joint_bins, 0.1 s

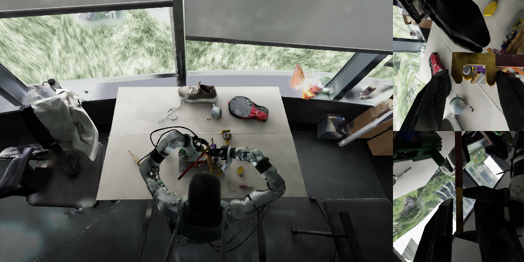R joints -115 -80 97 -8 -47 -38 -28, 269 -18 255, 13 92 -38, -66 37 66, 20. L joints -80 55 -31 -2 -15 -8 -77, 286 11 263, 14 -76 -63, -43 52 -73, 44. Camera -92 37 1154, 46 1 -89, 7 -100 2

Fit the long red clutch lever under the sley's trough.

128 130 128 127 130 131 131 61 128 128 128 128 128 128 128 0
